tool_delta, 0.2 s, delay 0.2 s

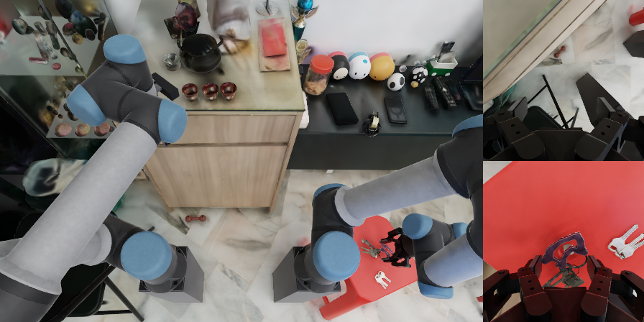R 566 1052 233, -35 94 5, -15 0 -99, 56. L -236 662 476, -1 100 -3, 74 -1 -67, 85. Camera 1104, 2 86 51, 100 -2 0

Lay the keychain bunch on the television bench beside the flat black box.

R500488473509501522460
